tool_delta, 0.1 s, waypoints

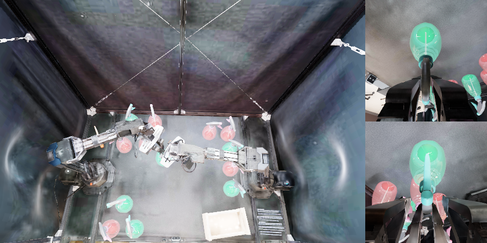R -53 1008 316, -32 92 22, -53 2 -85, 42. L -78 1012 330, 34 92 -19, 52 -1 86, 10. Camera 1245, 3 90 44, 100 -3 0

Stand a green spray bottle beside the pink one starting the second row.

R503498512501501500496 L500500500500500500490
